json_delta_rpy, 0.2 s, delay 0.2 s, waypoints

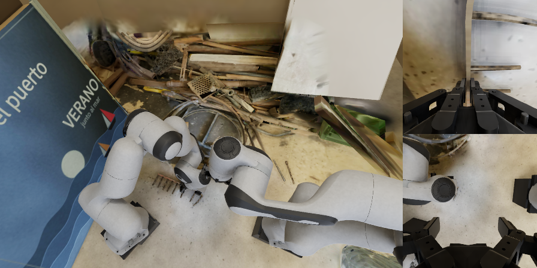R 128 -43 474, 3 -1 -100, -37 -93 0, 85. L 234 140 32, 15 40 -90, -93 36 1, 6. Camera -119 24 1306, 48 1 -88, 3 -100 1

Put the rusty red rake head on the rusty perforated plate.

{"left": {"position": {"x": 11.2, "y": -2.0, "z": 64.2}, "rotation": {"roll": 0.2, "pitch": 0.1, "yaw": -5.7}, "grip": 0.00}}
